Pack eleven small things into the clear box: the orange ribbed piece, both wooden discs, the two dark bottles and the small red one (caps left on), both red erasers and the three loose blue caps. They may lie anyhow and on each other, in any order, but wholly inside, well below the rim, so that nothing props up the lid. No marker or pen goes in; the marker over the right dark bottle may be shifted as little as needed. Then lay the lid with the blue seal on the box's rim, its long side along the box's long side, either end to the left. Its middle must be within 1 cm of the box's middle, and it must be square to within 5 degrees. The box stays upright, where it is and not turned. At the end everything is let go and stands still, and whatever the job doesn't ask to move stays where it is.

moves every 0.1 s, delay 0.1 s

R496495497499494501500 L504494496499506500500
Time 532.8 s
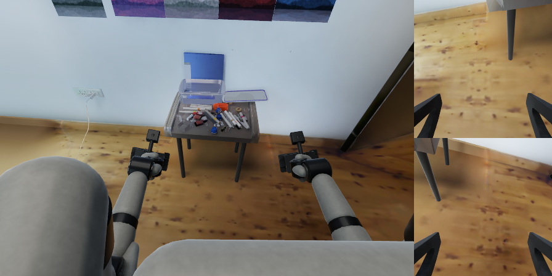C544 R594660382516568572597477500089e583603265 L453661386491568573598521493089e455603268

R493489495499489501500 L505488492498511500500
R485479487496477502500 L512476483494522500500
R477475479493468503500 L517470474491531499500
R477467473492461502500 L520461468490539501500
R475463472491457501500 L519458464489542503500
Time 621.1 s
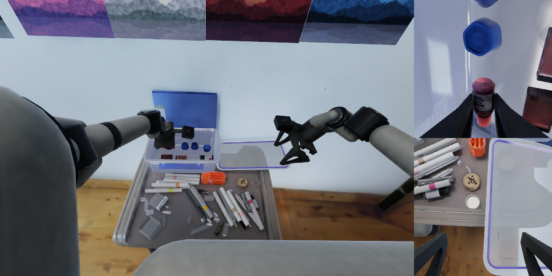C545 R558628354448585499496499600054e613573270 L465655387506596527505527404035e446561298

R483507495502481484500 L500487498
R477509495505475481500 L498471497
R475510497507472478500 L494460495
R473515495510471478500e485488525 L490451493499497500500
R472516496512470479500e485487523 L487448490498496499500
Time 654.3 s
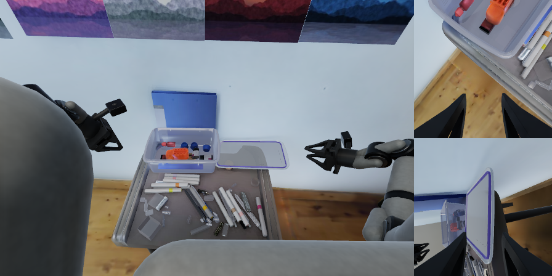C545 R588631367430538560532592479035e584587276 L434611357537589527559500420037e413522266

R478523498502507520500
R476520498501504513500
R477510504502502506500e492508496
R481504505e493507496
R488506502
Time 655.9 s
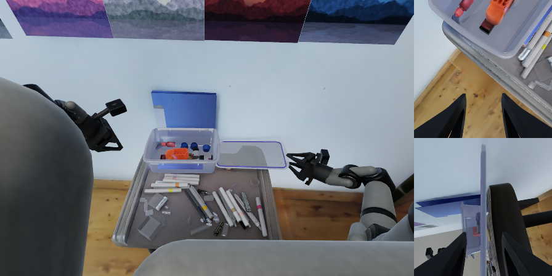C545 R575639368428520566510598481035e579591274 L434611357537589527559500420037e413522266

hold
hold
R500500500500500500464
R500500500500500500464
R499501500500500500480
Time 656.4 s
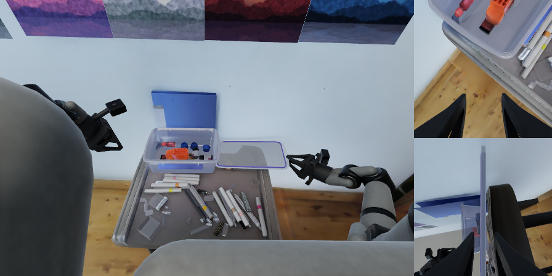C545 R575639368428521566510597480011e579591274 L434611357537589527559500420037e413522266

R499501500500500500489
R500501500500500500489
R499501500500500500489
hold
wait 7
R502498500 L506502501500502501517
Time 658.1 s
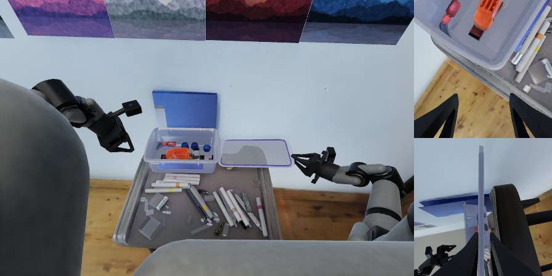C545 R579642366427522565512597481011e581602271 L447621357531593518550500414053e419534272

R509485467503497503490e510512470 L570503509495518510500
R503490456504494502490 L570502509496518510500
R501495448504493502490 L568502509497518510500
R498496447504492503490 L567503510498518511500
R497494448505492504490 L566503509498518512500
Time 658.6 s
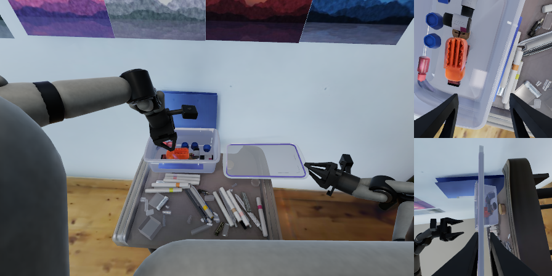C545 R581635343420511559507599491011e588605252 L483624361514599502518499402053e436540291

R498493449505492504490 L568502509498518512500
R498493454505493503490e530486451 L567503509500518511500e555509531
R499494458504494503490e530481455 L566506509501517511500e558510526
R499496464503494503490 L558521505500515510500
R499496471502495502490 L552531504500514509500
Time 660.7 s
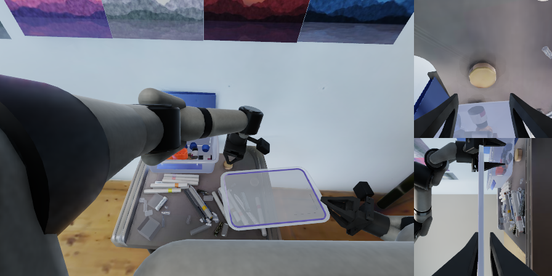C545 R579621317413501550501600500011e603585225 L523638367486599502478499403053e480547307

hold
hold
L498507501
L496513502
L496520501
L498522500
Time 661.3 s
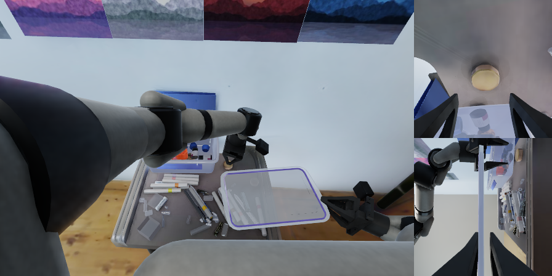C545 R579621317413501550501600500011e603585225 L522642368486599503477499403053e481549307

L501520498
L502517497
L502513498
L501510499
L501505499
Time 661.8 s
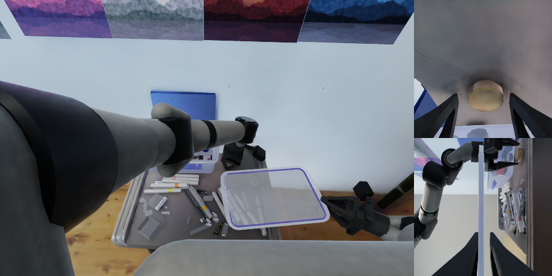C545 R579621317413501550501600500011e603585225 L522649368486599502477499403053e485552306

L500502499
hold
L499502500
L499502499
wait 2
L499501500500500501460
L499501500500500501460
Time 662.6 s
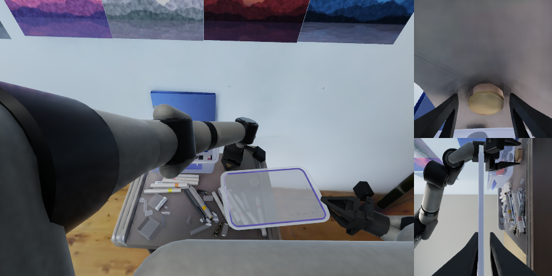C545 R579621317413501550501600500011e603585225 L523650368486599502477499403037e485553305

L500501500500500500461
L500501500500500500467
L499501500500500500467
L499501500500500500467
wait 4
L500494500
L500486500
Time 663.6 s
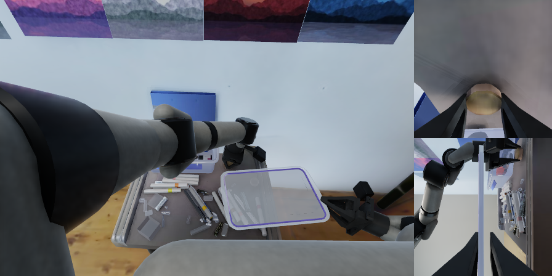C545 R579621317413501550501600500011e603585225 L523649368487599503476499403034e483551306

L499469501500499499490
L497456502500498499490
L492445505500492493490
L489440505498487488490
L464453512498485486490
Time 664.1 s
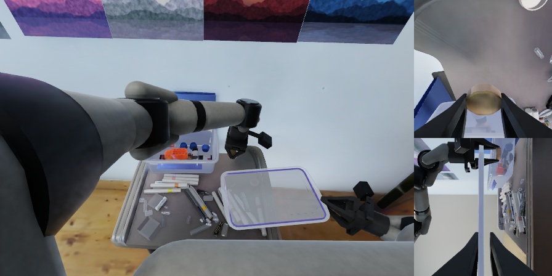C545 R579621317413501550501600500011e603585225 L525627367498600500484499401034e471543307

L444468517500486487490
L437501515500488491490
L445524512499491493490
L474539503498496495490
L491544500499498497490
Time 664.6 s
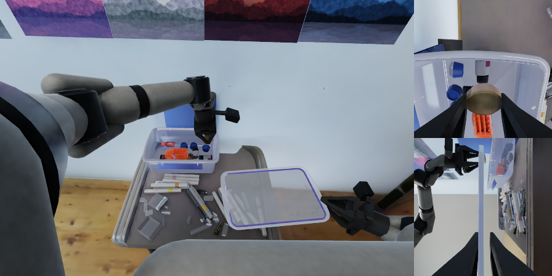C545 R578621317413501549501600500011e603585225 L500626374514599499503499400034e453542304

L504537499
L508529500
L506519502
L505512503
L503505503
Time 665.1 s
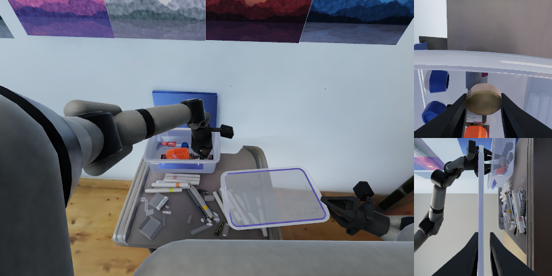C545 R580630318413501548501600500011e605594226 L501649373515599499504498400034e457559303

L502501503
L502500502
L502500502
L501500502
L502500502
L501500502
L501501501
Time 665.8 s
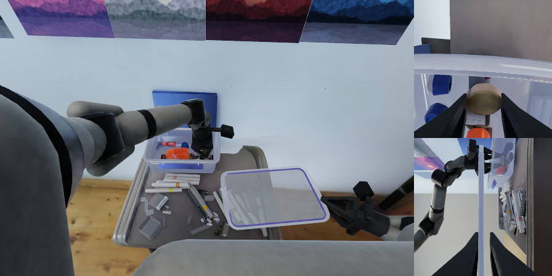C545 R580630318413501548501600500011e605594226 L502649373516599499504499400034e457559303

hold
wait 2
L500501500500500500518
L500501500500500500518
L500501500500500500516
hold
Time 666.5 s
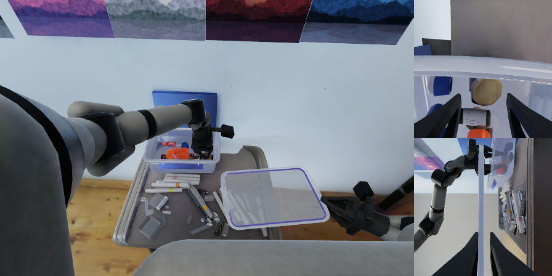C545 R580630318413501548501600500011e605594226 L502649373516599499504499400050e458559303

hold
hold
hold
L499494500
L499487500
R496500503 L498470499
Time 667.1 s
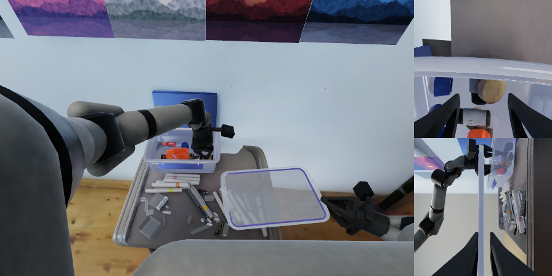C545 R580630318413501548501600500011e605594226 L502647374516599501503500400050e456557303

R492499506e502500503 L494457500
R485497512e500503505 L486449498500493498500
R479494517500500500490 L480447495500487495500
R473491526500501500490 L468451492501477490500
R466489530500502501490 L460454492503470487500
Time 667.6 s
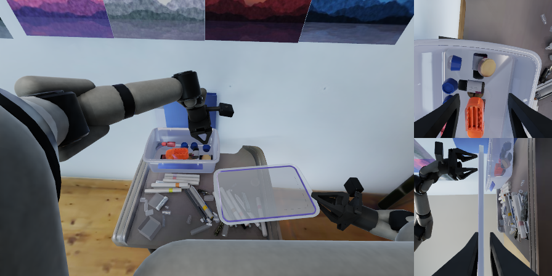C545 R571621323414503550502600497011e601587228 L498613373526597505519500402050e442539299

R461489534500502501490e489513516 L457463491504470487500
R460488537501503500490e491511519 L460476486503472489500
R461490536500502500490 L469486485502477491500
R462492536500502500490 L476488487502482493500
R462495536500502500490 L484493490501488496500
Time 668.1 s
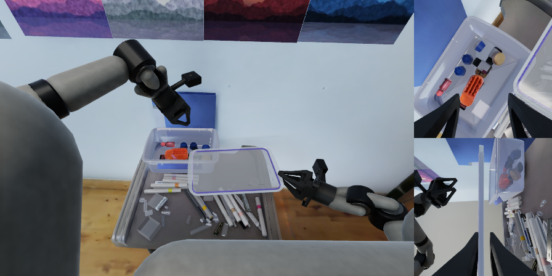C545 R550618339415505553502600494011e595593237 L482595371538588529561500421050e425539287

R462495537500503500490 L488498492500492498500e491513488
R463499536 L495501493499496498500e495511493
R463501535500502500490 L499505494
R466502534 L501505494
R468500531500502500490 L501503496
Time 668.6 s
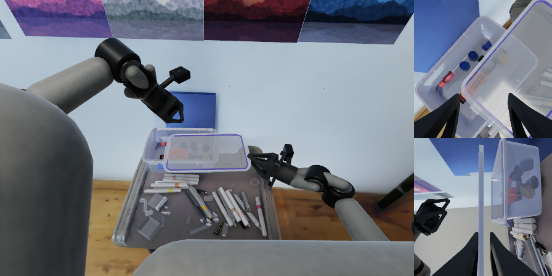C545 R529619357417505556501600492011e586597251 L479593370538586534567500425050e421543283

R474500526 L501503496
R478500521501502500490 L501503496
R485500516 L501502496
R489499511 L500502497
R495498507 L500503498
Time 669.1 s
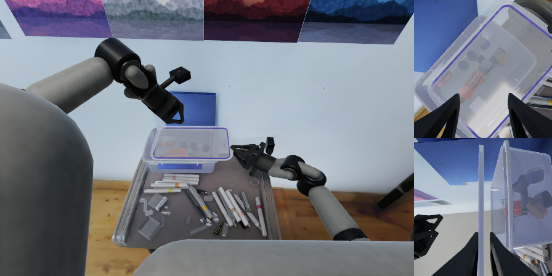C545 R521620364418506558502600491011e580598258 L479593369538586533566499425050e421543283

R498498504 L500503499
R499498503
R499498502
R498497502
R498497502
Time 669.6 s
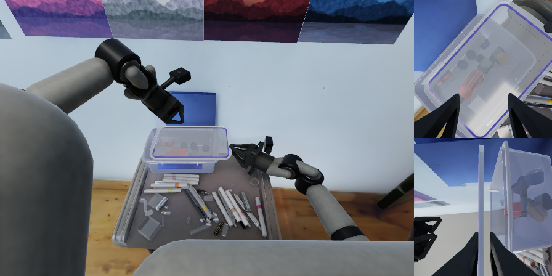C545 R521620365419506558502600492011e579598259 L479594369538587533566499425050e421543283

R499498502
hold
hold
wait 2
R497502502
R493504504499500501490
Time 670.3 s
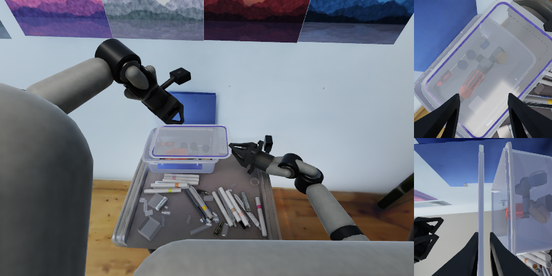C545 R520620366419506558501600492011e578598261 L479594369538587533566499425050e421543283

R488506506
R486507508
R486507508500499501490
R486506509
R490507507
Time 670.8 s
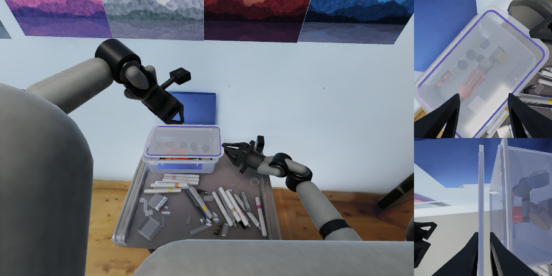C545 R514624369418505557500600491011e575597264 L479594369538587533566499425050e421543283

R493507504
R498508502
R500507501
R500504500
hold
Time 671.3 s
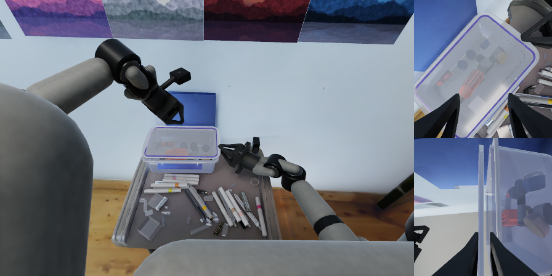C545 R512626370418505557500600491011e574597267 L479594369538587533566499425050e421543283

hold
hold
R500501500500500501514
R499501500500500501509
R500501500500499500507
R500502500
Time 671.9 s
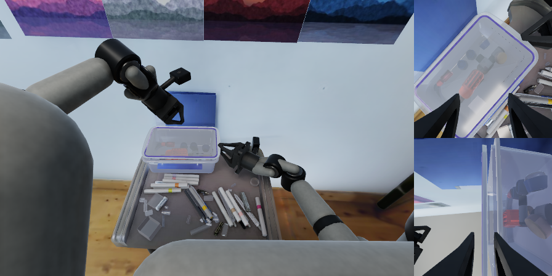C545 R512626371418504557499600492019e574597267 L479594369538587533566499425050e421543283

R500502499
R500503499
R500503498
R500502499
R504502499
R508503499
R512502500
R515502500
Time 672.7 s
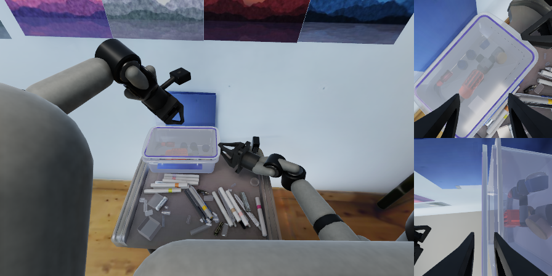C545 R513626370417504556499600492019e575596267 L479594369538587533566499425050e421543283

R520500500
R524498499
R526494491
R527488485
R532490478
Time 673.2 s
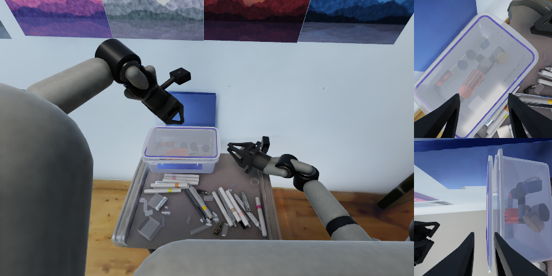C545 R523622368417502556498600494019e580596263 L479594369538587533566499425050e421543283

R536492473
R534492475
R528493478
R520497484
R515499489
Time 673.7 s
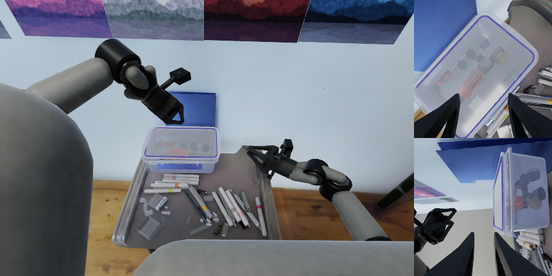C545 R537616357418503557498600493019e588596253 L479594369538587533566499425050e421543283

R507501494
R504502497
R502503498
R503502499
R503502499
R503502499
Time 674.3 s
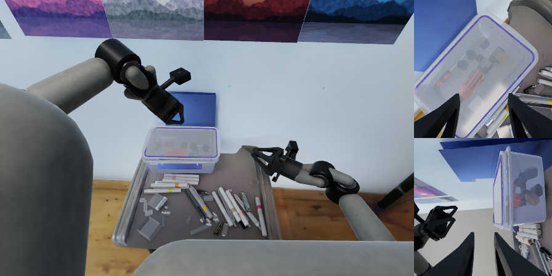C545 R538616356418503557498600492019e589595251 L479594369538587533566499425050e421543283

R502502499
hold
hold
hold
hold
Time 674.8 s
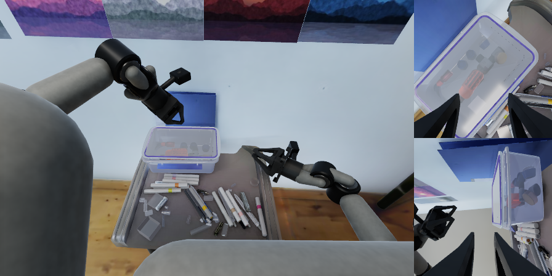C545 R539616355418504557499600492019e589595250 L479594369538587533566499425050e421543283

hold
hold
hold
hold
hold
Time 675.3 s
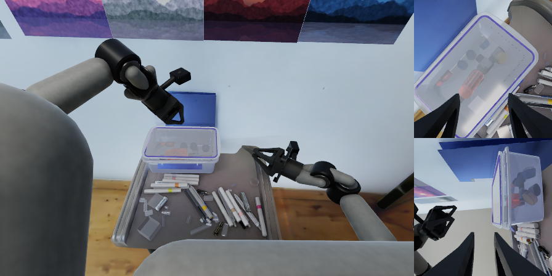C545 R539616355418504557499600492019e589595250 L479594369538587533566499425050e421543283

hold
hold
hold
hold
hold
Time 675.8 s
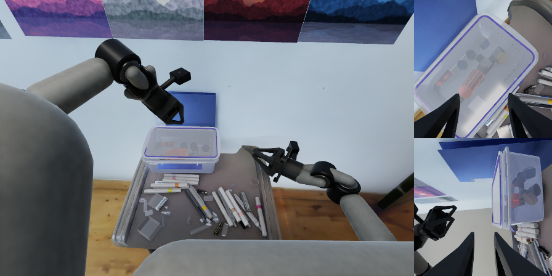C545 R539616355418504557499600492019e589595250 L479594369538587533566499425050e421543283

done
